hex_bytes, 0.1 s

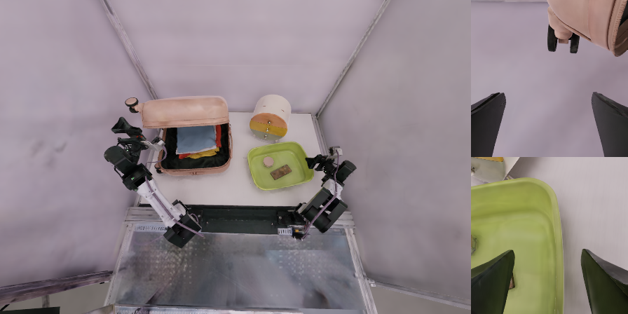R 434 837 460, -25 25 94, 96 22 19, 64. L -430 550 449, 0 -5 100, 0 100 5, 83. Camera 969, 0 87 49, 100 0 0

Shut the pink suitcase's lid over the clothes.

8008008008008008004277467EE8517C78647DC06B
